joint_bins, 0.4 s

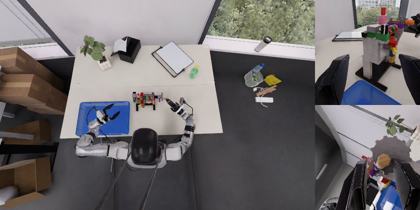R joints -25 -32 -10 16 91 55 42, 332 -109 179, 53 77 35, 49 5 -87, 29. L joints -35 111 -81 -13 -105 -58 -52, 256 218 199, 69 -72 -4, -72 -69 -1, 59. Camera 19 -43 1053, 30 0 -95, 3 -100 1

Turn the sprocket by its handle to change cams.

146 114 124 127 117 127 157 184 128 128 128 128 128 128 128 183
